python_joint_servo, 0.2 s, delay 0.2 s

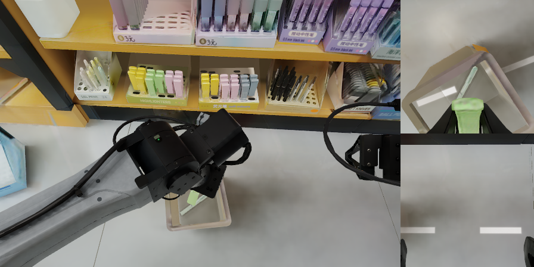R joints -13 76 97 -83 -7 -12, 275 -317 309, 49 2 -87, 2 -100 -1, 98. L joints -51 99 96 -67 -12 -29, 272 -7 199, 36 -13 -92, -35 -94 -1, 21. Camera 74 -18 678, 53 4 -85, 7 -100 0
right.servo_j([-0.225, 1.329, 1.700, -1.447, -0.123, -0.214])
right.gripper.move(0.098)
left.servo_j([-0.894, 1.729, 1.667, -1.167, -0.204, -0.501])
left.gripper.move(0.021)

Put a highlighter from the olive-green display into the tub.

left.servo_j([-0.900, 1.715, 1.471, -0.986, -0.208, -0.506])
left.gripper.move(0.010)
